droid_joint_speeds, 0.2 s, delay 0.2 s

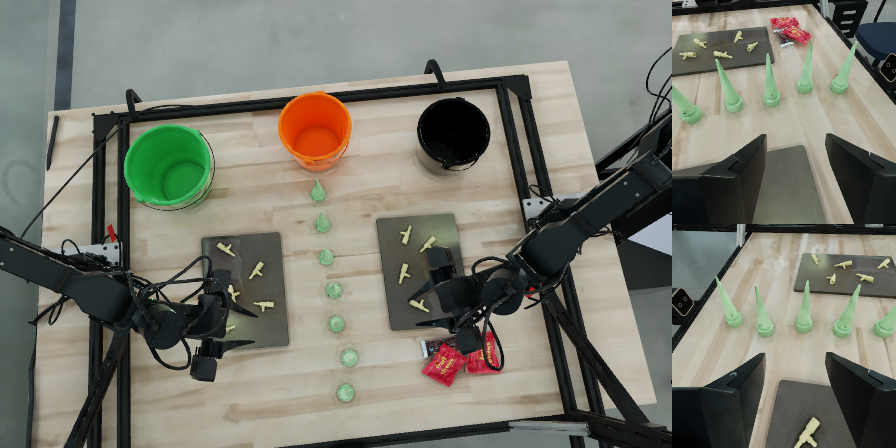R joints 34 67 26 5 18 16, -136 -152 135, -16 83 -54, 99 16 -4, 41. L joints -32 65 25 5 -17 -12, -132 155 131, -18 -81 -55, -98 21 1, 40. Camera -194 -6 1035, 25 -2 -97, -11 -99 -1

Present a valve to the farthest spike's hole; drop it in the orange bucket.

[0.01, 0.12, 0.09, -0.06, -0.05, -0.05, 0.49, -0.05, 0.10, 0.08, -0.04, -0.01, -0.03, 0.50]
